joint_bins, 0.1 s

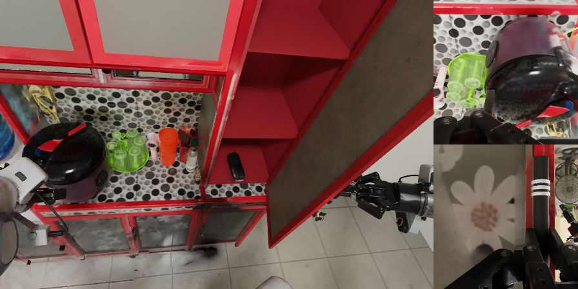R joints 36 -78 -62 -111 1 82 -73, 261 -502 541, 38 84 -40, -91 41 -1, 16. L joints 3 -63 7 -160 3 126 5, 351 308 409, 48 2 -87, -1 100 1, 88. Camera -2 -12 1095, 59 -21 -78, -13 -98 17

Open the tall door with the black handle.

129 128 128 129 128 127 128 13 128 128 128 128 128 128 128 255
